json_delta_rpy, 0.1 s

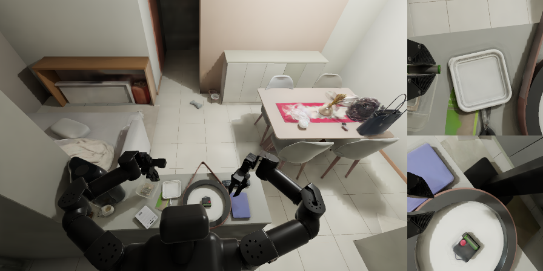R 331 -261 141, -33 27 -91, 64 77 0, 19. L 465 210 90, -3 -18 -98, -99 13 0, 14. Camera -75 -50 1149, 65 -4 -76, -4 -100 2

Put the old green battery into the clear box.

{"right": {"grip": 0.18}, "left": {"position": {"x": -13.2, "y": 13.7, "z": -0.5}, "rotation": {"roll": -0.1, "pitch": 0.0, "yaw": -3.5}, "grip": 0.00}}
